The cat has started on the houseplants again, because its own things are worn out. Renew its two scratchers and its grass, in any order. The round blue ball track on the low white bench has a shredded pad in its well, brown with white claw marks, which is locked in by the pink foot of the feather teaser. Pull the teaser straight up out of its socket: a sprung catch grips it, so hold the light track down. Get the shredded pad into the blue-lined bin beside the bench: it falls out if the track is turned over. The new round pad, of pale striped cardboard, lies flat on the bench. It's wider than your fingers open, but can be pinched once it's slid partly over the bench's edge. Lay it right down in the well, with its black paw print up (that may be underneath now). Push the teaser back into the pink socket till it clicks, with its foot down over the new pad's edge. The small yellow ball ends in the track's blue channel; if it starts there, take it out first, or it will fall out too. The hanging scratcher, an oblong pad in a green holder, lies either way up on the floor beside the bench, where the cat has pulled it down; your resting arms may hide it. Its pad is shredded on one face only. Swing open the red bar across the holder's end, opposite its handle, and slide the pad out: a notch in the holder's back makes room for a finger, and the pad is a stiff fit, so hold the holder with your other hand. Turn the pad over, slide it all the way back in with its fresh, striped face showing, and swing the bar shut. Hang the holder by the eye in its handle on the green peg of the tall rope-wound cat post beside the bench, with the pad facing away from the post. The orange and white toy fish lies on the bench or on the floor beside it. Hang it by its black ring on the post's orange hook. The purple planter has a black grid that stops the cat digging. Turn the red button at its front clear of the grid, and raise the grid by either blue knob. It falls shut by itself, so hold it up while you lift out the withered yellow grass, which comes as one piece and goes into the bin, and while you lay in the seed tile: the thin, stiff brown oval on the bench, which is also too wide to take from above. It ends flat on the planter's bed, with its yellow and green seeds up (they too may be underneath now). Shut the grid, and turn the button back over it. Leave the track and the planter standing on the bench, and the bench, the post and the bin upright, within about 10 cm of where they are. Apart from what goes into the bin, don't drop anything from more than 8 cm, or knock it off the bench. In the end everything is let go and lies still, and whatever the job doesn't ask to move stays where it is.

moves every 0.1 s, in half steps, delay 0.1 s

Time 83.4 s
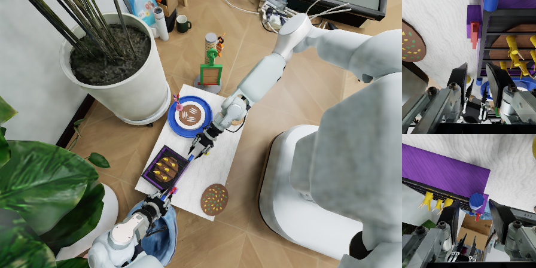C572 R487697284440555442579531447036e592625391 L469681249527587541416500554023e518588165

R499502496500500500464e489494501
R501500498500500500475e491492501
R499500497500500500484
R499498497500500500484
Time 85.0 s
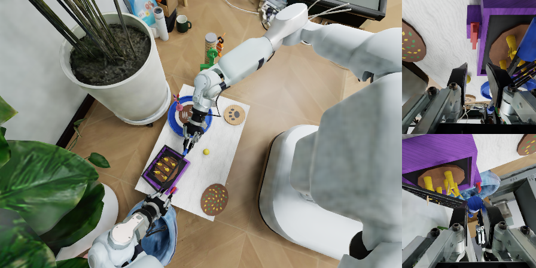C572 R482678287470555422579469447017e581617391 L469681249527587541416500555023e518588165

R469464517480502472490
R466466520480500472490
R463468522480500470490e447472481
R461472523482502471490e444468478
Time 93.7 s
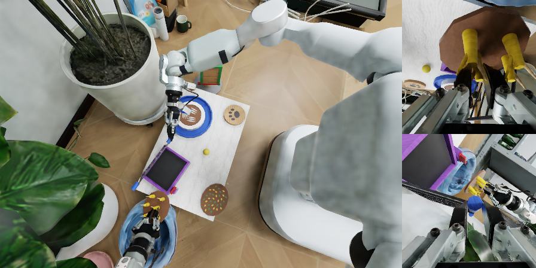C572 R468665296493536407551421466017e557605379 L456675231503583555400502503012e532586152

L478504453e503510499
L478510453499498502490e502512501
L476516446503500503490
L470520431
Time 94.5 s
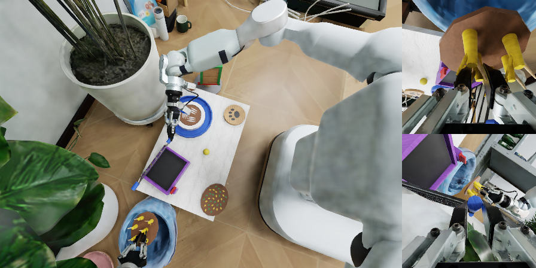C572 R468665296493536407551421466017e557605379 L446679211501583556400499504012e531589154

L493528456501498498490
L496518473
L500510487500500500533
L503502497500500500533
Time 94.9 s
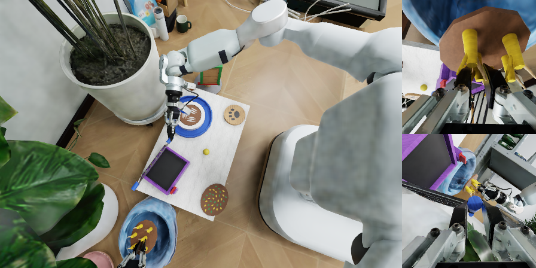C572 R468665296493536407551421466017e557605379 L445684203501582557400499503014e529591155

L503502499500500500528
L503502499500500500511
hold
hold
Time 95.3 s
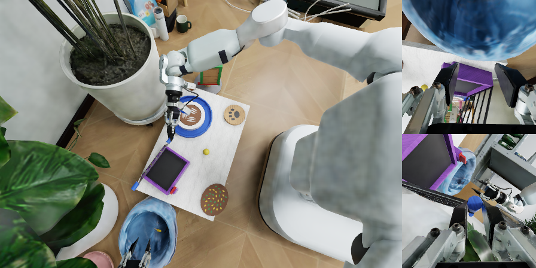C572 R468665296493536407551421466017e557605379 L445684203501582557400499504044e529591155

hold
hold
hold
hold
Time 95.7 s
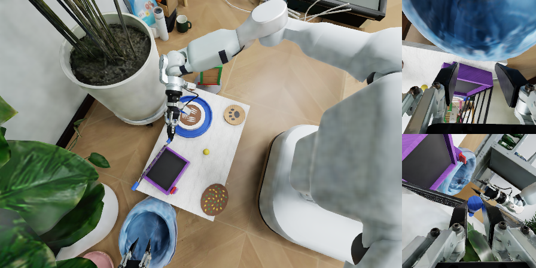C572 R468665296493536407551421466017e557605379 L445684203501582557400499503045e529591155

L500470500
L500440500
L496452501
L497482503
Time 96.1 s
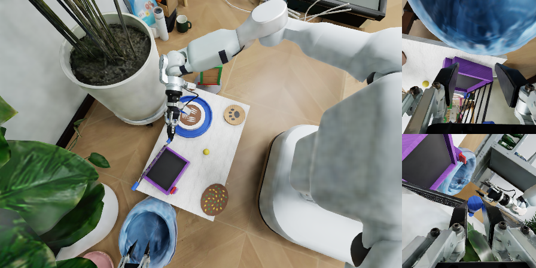C572 R468665296493536407551421466017e557605379 L446678203501582557400499503045e531589153

hold
hold
hold
hold
L528496511506494494484
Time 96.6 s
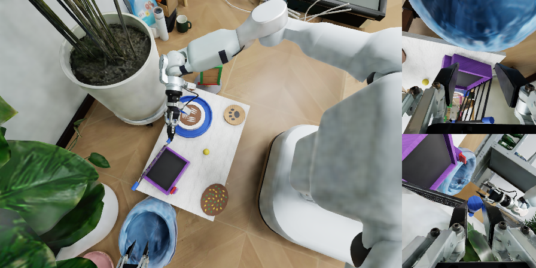C572 R468665296493536407551421466017e557605379 L445677203501582557400499503045e532589153

L556494520513488485484
L568496524514486483488
L568500524514486483500
L573502522516486484500
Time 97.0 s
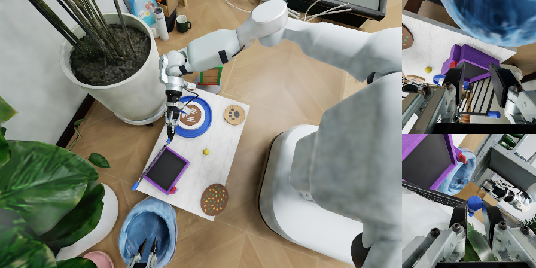C572 R468665296493536407551421466017e557605379 L456675207503577564401509494030e538588148

L565506513513488485500
L566510509512486483500
L568512510515482480500
L558512502511486485500
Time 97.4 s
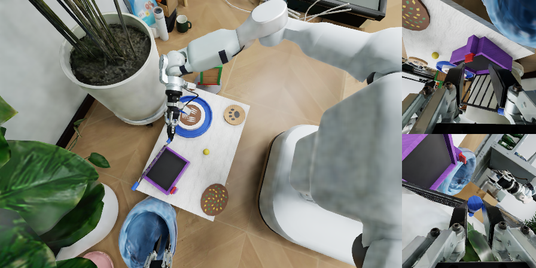C572 R468665296493536407551421466017e557605379 L469676210504569572404521485029e547585143

L558518498510486482500
L565518500513482479500
L554520496507488484500
L552522494510486482500
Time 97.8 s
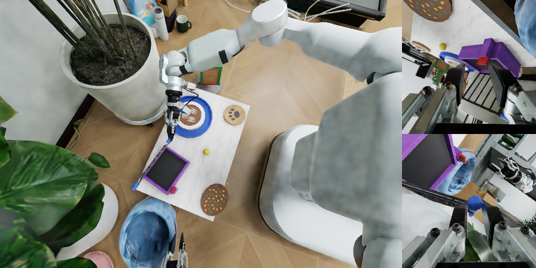C572 R468665296493536407551421466017e557605379 L480679209504562578409535477029e554583140

L558522496516480478500
L550526489507486484500
L547524492507486484500
L554524495514480477500
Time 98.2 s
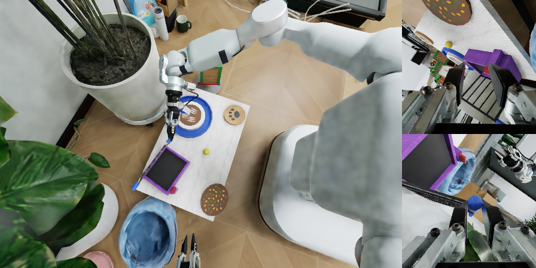C572 R468665296493536407551421466017e557605379 L490682208502555584418548470029e557581139

L545526490507488484500
L542526493507488484500
L548526495514480477500
L564540489516478471500
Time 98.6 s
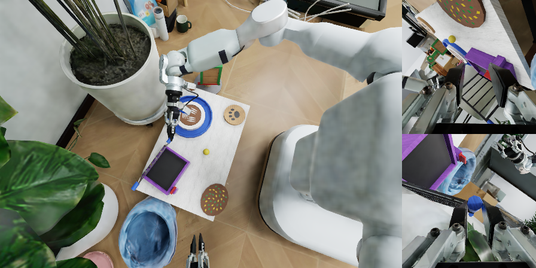C572 R468665296493536407551421466017e557605379 L496685207498548588427559466029e558581139

L559540492516478471500
L558542498516480471500
L555540499515480473500
L552540502513478473500
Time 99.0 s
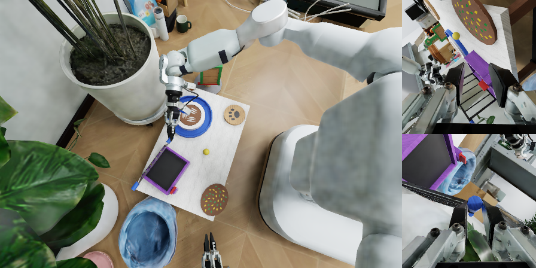C572 R468665296493536407551421466017e557605379 L509693206491536593449578464029e554584140

L551538506516478471500
L548536514518478472500
L546536515515478473500
L544532521514478475500e498540506
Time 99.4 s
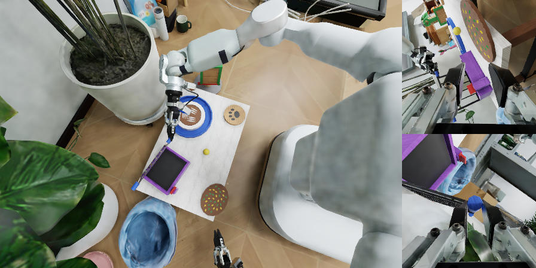C572 R468665296493536407551421466017e557605379 L517700208480527594471590468029e550591142

L541530528514478475500e502542507
L532524536516478476500
L528518536515482480500
L524516529511486485500
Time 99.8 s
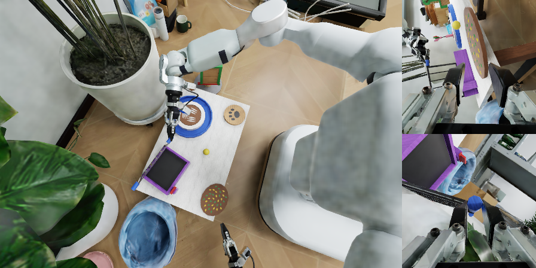C572 R468665296493536407551421466017e557605379 L524705214469521593491596475029e549598144

L520512523508488488500
L515508520506490489500
L511506518505492491500
L510506516504494493500
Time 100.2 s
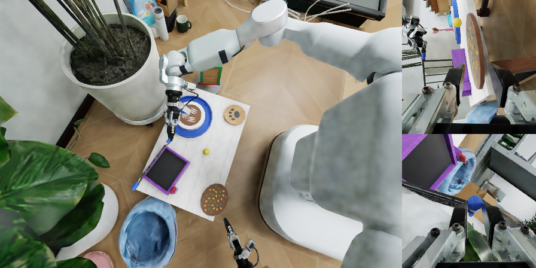C572 R468665296493536407551421466017e557605379 L527707218463519591502598480029e549603145

L510506514504494495500e513512498
L508506513504494495500e516512497
L506506515504494495500
L503504511503494497500
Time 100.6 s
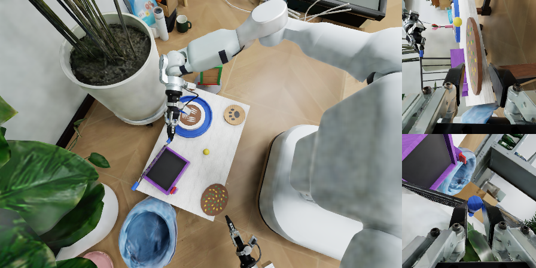C572 R468665296493536407551421466017e557605379 L528708220460518590506598483029e550605145

L503504505
hold
hold
hold
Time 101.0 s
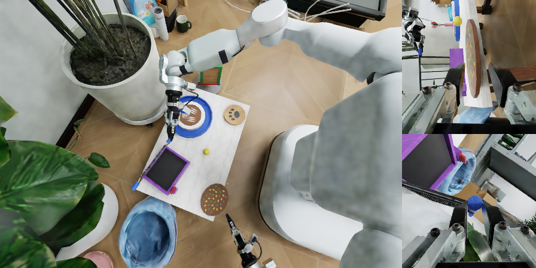C572 R468665296493536407551421466017e557605379 L529709222458518589508598484029e551606145

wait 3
L488504523
L478510543501500498500
L473506550
L478504541
L486504529
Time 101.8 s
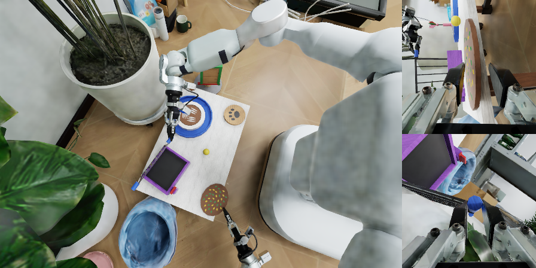C572 R468665296493536407551421466017e557605379 L525711229458518589508598484029e550608147

L491502520
L495494509500500500491
L496488505500500500491
L497486501500500500485e512484489
